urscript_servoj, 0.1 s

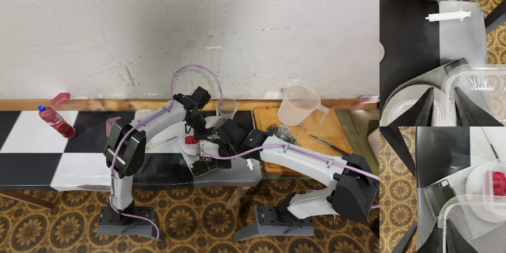R joints 50 82 57 -37 -15 -38, 187 -18 147, 9 53 -84, 99 1 11, 3. L joints -39 114 93 -53 30 44, 288 -33 141, -12 -54 -83, -99 1 14, 21. Camera -120 44 883, 53 2 -85, 0 -100 -2
servoj([0.8764, 1.4270, 0.9992, -0.6374, -0.2696, -0.6678]) # right
rq_move(248) # right
servoj([-0.6850, 1.9822, 1.6262, -0.9211, 0.5224, 0.7747]) # left
rq_move(196) # left

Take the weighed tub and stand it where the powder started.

rq_move(255) # right
servoj([-0.6848, 1.9678, 1.6199, -0.9244, 0.5224, 0.7851]) # left
rq_move(223) # left
